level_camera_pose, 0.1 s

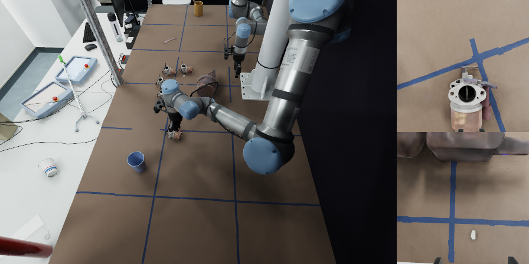R 246 933 1122, 0 100 0, 1 0 100, 79. L -126 923 656, 0 100 0, 40 -1 92, 21. Camera 1017, -1 83 56, 100 1 0
R561733530500600500501500600079 L468731414500600500540499592021

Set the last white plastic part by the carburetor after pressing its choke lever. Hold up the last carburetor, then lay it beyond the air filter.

L468731415501600500540499592022
